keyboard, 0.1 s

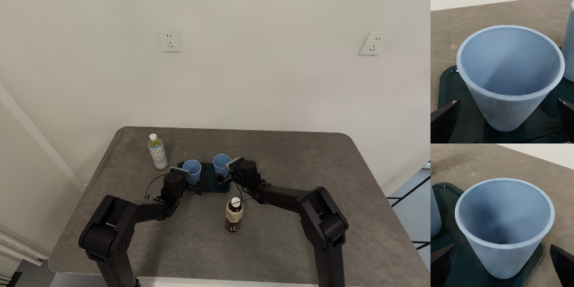R 53 759 549, -51 47 72, 82 0 57, 89. L -110 768 511, 28 48 83, 95 -1 -32, 89. Camera 840, 0 73 68, 100 0 0

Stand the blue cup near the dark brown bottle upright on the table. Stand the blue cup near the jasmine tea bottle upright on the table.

R> a5 f4 w7 L> d3 f5 w8
